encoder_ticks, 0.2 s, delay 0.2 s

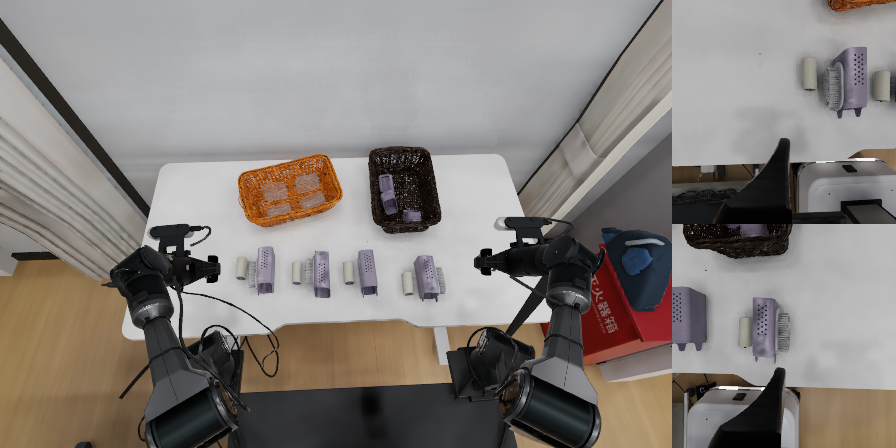R joints -31 51 -37 20 63 -36, 186 -323 258, 38 11 -92, 3 -99 -11, 83. L joints 30 48 -36 -18 64 33, 175 336 255, 39 -8 -92, 3 -99 10, 80. Camera -148 47 1014, 50 -2 -87, -1 -100 1
1691,2628,1631,2279,2769,1641,83,2393,2592,1637,1845,2775,2420,80

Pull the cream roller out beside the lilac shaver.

1691,2628,1631,2279,2769,1641,83,2393,2587,1633,1842,2782,2421,80
